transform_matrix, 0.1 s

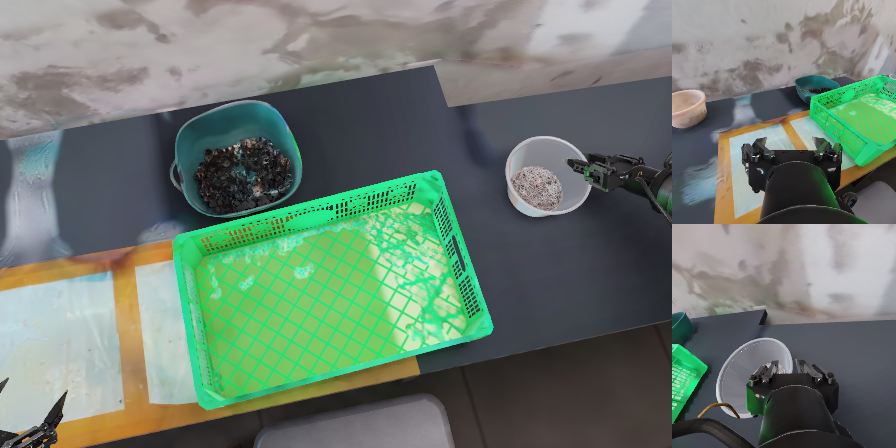R 535 -483 72, 68 35 -64, 22 -94 -27, 32. L 302 444 182, 76 -32 -56, -38 -92 1, 88. Camera 147 40 1076, 33 -7 -94, -20 -98 0
right matrix: 0.697 0.222 0.682 0.535 -0.045 -0.936 0.350 -0.483 0.716 -0.274 -0.642 0.072; gripper: 0.032
left matrix: 0.526 -0.382 0.760 0.302 -0.206 -0.924 -0.322 0.444 0.825 0.013 -0.565 0.182; gripper: 0.088

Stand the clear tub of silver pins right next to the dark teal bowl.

right matrix: 0.697 0.221 0.682 0.537 -0.045 -0.936 0.349 -0.483 0.716 -0.274 -0.643 0.065; gripper: 0.000
